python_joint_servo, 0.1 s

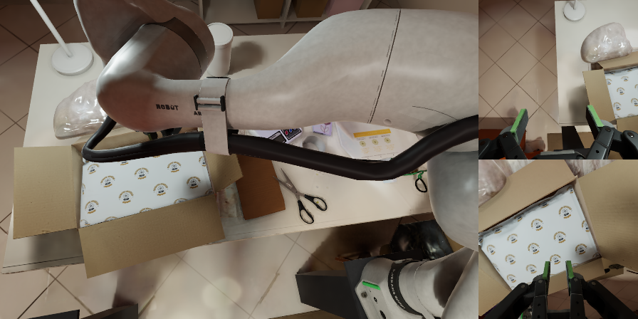R joints 34 34 24 -77 -8 105 77, 411 77 251, -12 -1 -99, -29 -96 5, 29. L joints 5 -62 6 -159 2 127 10, 352 542 412, 49 1 -87, 1 -100 0, 91. Camera 109 -14 809, 37 -13 -92, -16 -98 8
right.servo_j([0.601, 0.601, 0.419, -1.349, -0.148, 1.826, 1.336])
right.gripper.move(0.029)
left.servo_j([0.084, -1.085, 0.113, -2.781, 0.040, 2.208, 0.174])
left.gripper.move(0.091)

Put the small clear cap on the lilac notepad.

right.servo_j([0.479, 0.350, 0.463, -1.595, -0.076, 1.810, 1.129])
right.gripper.move(0.030)
